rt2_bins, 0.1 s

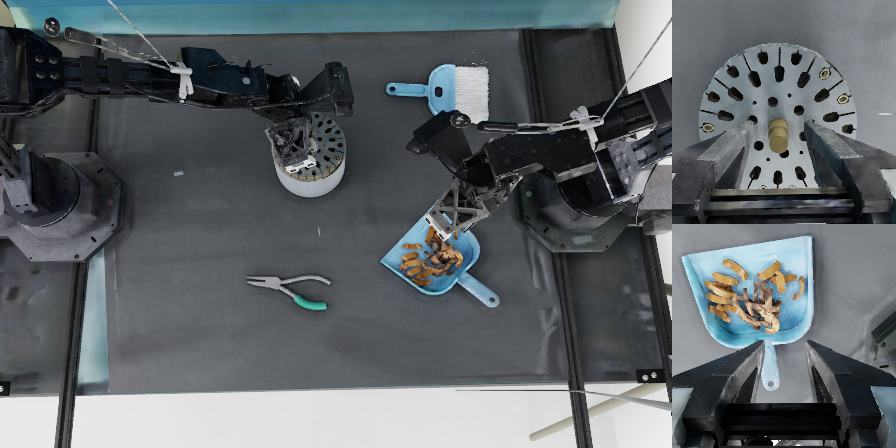R -61 -226 154, 0 0 -100, 61 -80 0, 29. L 86 20 114, 6 -32 -94, -98 -18 -1, 37. Camera -319 -11 993, 28 -2 -96, -2 -100 1

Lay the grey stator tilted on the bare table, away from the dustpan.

0 128 128 128 128 128 128 144 129 128 128 128 127 127 135
